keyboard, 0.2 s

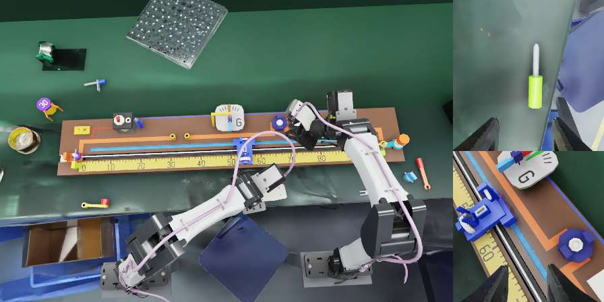R 187 922 324, -63 74 24, 49 14 86, 27. L 79 1005 139, 14 99 9, 20 6 -98, 36. Camera 1084, 0 96 27, 100 0 0

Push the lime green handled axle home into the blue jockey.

L> f5 x1
